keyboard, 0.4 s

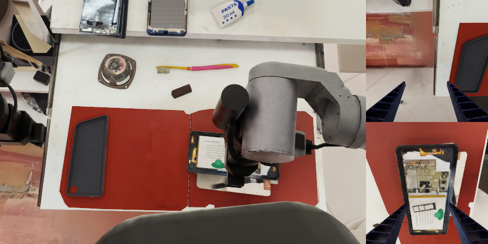R 95 789 152, 1 100 0, -9 0 -100, 78. L -310 756 167, 0 100 0, 100 0 -3, 78. Camera 833, 0 96 26, 100 0 0

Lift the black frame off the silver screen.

R> a8 f1 w44 q2 x12
